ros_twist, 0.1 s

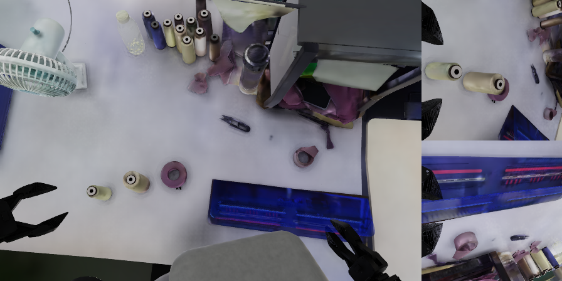R 187 -315 66, 72 47 -51, 64 -18 74, 29. L 195 430 182, 44 -63 -64, -82 -57 0, 69. Camera 182 38 980, 25 2 -97, 8 -100 0

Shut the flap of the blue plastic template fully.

right_twist: {linear: {x: -0.049, y: 0.006, z: -0.034}, angular: {x: 0.02, y: -0.11, z: -0.01}}
right_gripper: {position: 0.028}
left_twist: {linear: {x: 0.000, y: 0.000, z: 0.000}, angular: {x: 0.00, y: 0.00, z: 0.00}}
left_gripper: {position: 0.070}
